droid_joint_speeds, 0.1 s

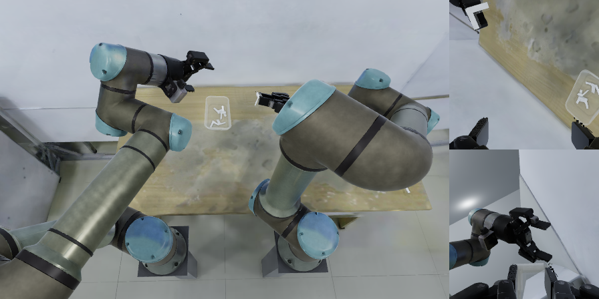R joints 47 -87 118 -11 -38 15, 356 -94 365, 13 97 22, 87 0 -50, 31. L joints 65 -117 126 -146 -109 -59, 423 81 385, 47 -58 -66, -24 64 -73, 87. Camera -153 26 994, 48 -1 -88, -2 -100 0

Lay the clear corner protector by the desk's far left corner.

[0.00, 0.00, 0.00, 0.00, 0.00, 0.00, 1.00, -0.18, 0.20, 0.27, -0.87, -0.54, -0.87, 0.00]
